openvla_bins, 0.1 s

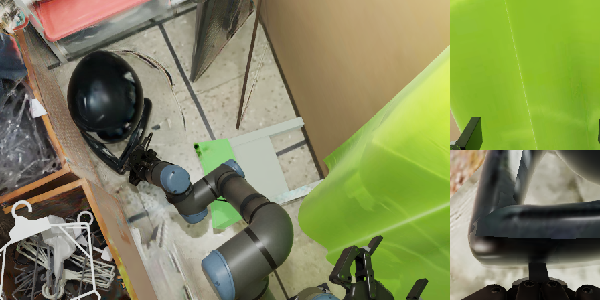R -295 45 1809, -53 -13 84, 51 -84 20, 0. L 268 164 851, 61 -63 48, 72 69 -1, 88. Camera 1808, 0 -22 -98

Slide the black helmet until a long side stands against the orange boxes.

126 129 128 128 128 128 0 128 128 128 128 128 128 255
